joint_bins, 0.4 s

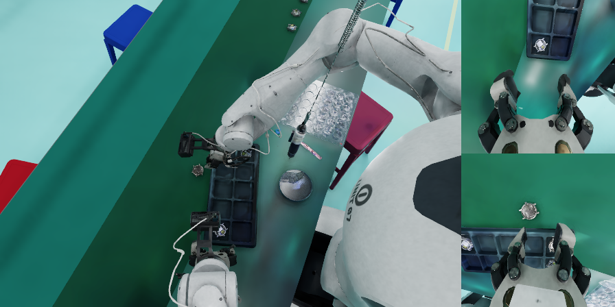R joints -11 -58 -22 -81 8 31 28, 481 -131 48, 38 14 -91, 35 -94 0, 55. L joints 66 -46 -48 -117 46 -17 -69, 330 129 143, 18 -37 -91, -90 -44 0, 80. Camera 258 186 962, 16 -37 -92, -91 -41 0

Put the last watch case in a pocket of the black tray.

126 113 131 143 129 127 132 118 128 128 128 128 128 128 128 170
